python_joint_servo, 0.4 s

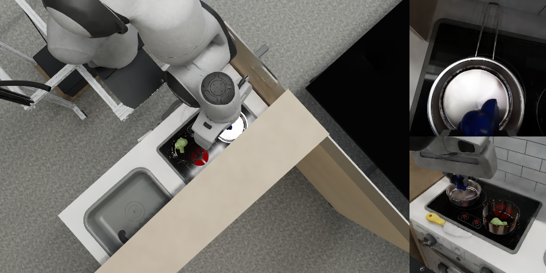R joints 41 11 -23 -163 10 182 42, 375 85 79, 17 -3 -99, 20 -98 6, 17. Camera 418 -10 1217, -4 2 -100, 67 74 -1
arm.servo_j([0.708, 0.194, -0.395, -2.838, 0.180, 3.171, 0.728])
arm.gripper.move(0.017)

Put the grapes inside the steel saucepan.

arm.servo_j([0.741, 0.189, -0.414, -2.832, 0.190, 3.152, 0.760])
arm.gripper.move(0.000)
